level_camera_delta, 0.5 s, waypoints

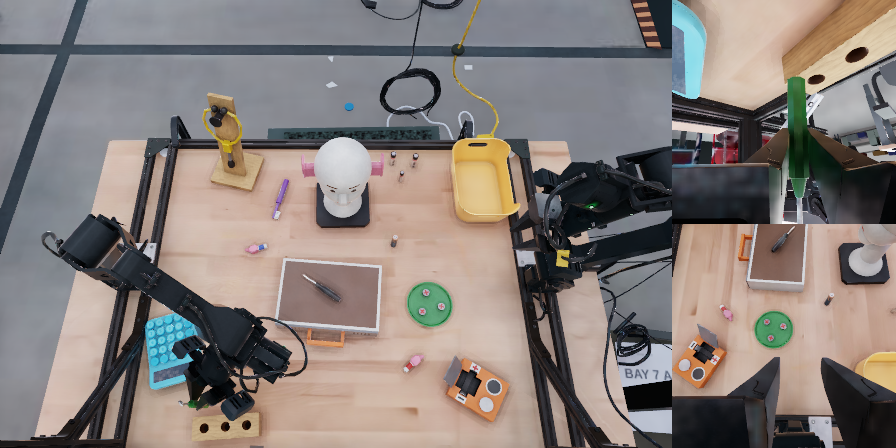R 307 741 301, -54 84 0, 2 1 100, 30. L -272 927 45, -47 67 -58, 71 -9 -69, 13. Camera 1031, -1 91 40, 100 1 0

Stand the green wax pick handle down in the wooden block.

R500500500500500500499 L502506471499503513487
